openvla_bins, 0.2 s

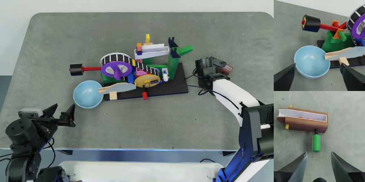R 360 -57 887, 58 -14 81, 76 46 -46, 35. L -252 55 695, 26 -60 76, 94 -1 -33, 69. Camera 851, -1 -43 -90

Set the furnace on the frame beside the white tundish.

130 128 131 128 128 128 101 128 128 128 128 128 128 202
